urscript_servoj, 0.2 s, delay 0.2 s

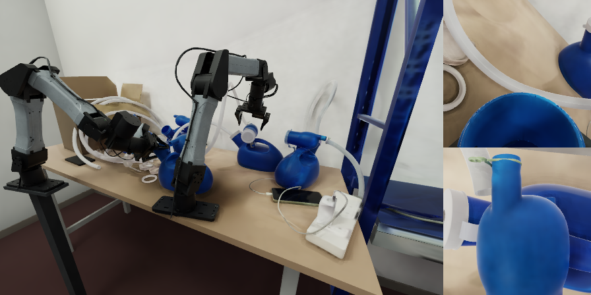R joints -28 110 109 -75 -17 -21, 389 -464 195, 35 15 -92, -5 -98 -17, 98. L joints -84 109 65 3 -49 -83, 174 -137 121, 81 -41 -42, -1 -72 69, 52. Camera -431 -527 369, 92 22 -33, 23 -97 0
servoj([-0.4925, 1.9182, 1.9043, -1.3004, -0.2976, -0.3723]) # right
rq_move(0) # right
servoj([-1.4707, 1.8962, 1.1316, 0.0569, -0.8599, -1.4451]) # left
rq_move(121) # left

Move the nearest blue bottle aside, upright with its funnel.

servoj([-0.4808, 1.9414, 1.8420, -1.2275, -0.2883, -0.3513]) # right
servoj([-1.4767, 1.9005, 1.0864, 0.1286, -0.8954, -1.4512]) # left
rq_move(225) # left
